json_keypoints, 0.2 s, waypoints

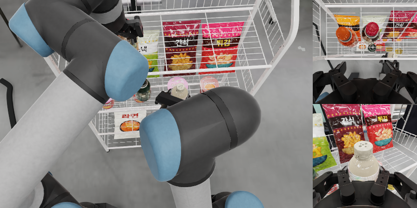R 425 -116 368, 79 -39 -47, -44 -90 0, 55. L 423 77 701, 23 0 -97, -1 -100 0, 85. Camera -13 -1 1238, 42 -3 -91, -7 -100 0
{"right": {"points": [330.3, -69.9, 424.7, 442.0, -82.6, 368.3, 408.8, -150.1, 367.9]}, "left": {"points": [395.7, 77.4, 818.1, 422.8, 24.6, 701.4, 423.3, 129.4, 701.2]}}

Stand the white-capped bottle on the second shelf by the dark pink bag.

{"right": {"points": [384.7, -93.1, 402.3, 488.2, -122.3, 346.2, 473.2, -154.3, 346.3]}, "left": {"points": [486.2, 56.3, 803.7, 507.4, 8.6, 683.6, 477.1, 109.0, 684.1]}}
